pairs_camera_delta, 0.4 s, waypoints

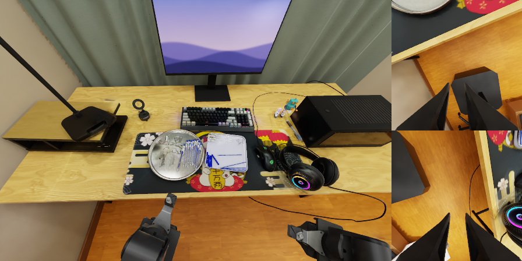R 309 307 409, -11 39 91, 32 -85 41, 29. L -93 300 420, 2 39 92, 95 29 -15, 28. Base. Camera 594, 0 -58 -81

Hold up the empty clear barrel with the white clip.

R: position x=+10 y=-28 z=+16 rotation rx=-11.7 ry=-2.5 rz=-18.4 grip=+1 | L: position x=+110 y=-28 z=+17 rotation rx=-12.9 ry=+0.6 rz=+3.3 grip=+1 | base forward=+0 left=+0 turn_left=+0.0
